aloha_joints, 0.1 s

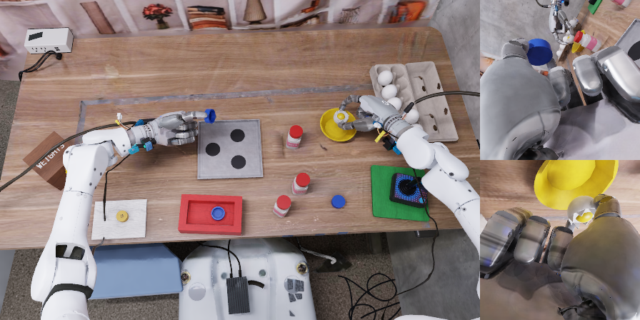R joints -40 -66 -36 -85 5 6 7, 608 -312 75, 13 48 -86, -96 27 0, 40, tips -52 -139 232, -50 -190 233, -19 -137 131, 1 -142 128, 18 -151 119. L joints 29 33 22 -72 -50 43 -46, 570 82 191, -29 -90 34, 31 -42 -85, 34, tips -79 144 222, -81 190 223, -42 139 132, -21 145 131, -2 149 119. Camera 102 24 1036, 37 -2 -93, -6 -100 0
[0.499, 0.581, 0.380, -1.260, -0.874, 0.752, -0.806, 0.36, -0.079, 0.144, 0.222, -0.081, 0.190, 0.223, -0.042, 0.139, 0.132, -0.021, 0.145, 0.131, -0.002, 0.149, 0.119, -0.696, -1.157, -0.628, -1.484, 0.082, 0.105, 0.116, 0.43, -0.052, -0.139, 0.232, -0.050, -0.190, 0.233, -0.019, -0.137, 0.131, 0.001, -0.142, 0.128, 0.018, -0.151, 0.119]

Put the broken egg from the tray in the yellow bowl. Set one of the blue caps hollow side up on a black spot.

[0.499, 0.581, 0.380, -1.260, -0.874, 0.752, -0.806, 0.25, -0.079, 0.144, 0.222, -0.081, 0.190, 0.223, -0.042, 0.139, 0.132, -0.021, 0.145, 0.131, -0.002, 0.149, 0.119, -0.689, -1.100, -0.656, -1.393, 0.036, 0.165, 0.090, 0.30, -0.052, -0.139, 0.232, -0.050, -0.190, 0.233, -0.019, -0.137, 0.131, 0.001, -0.142, 0.128, 0.018, -0.151, 0.119]
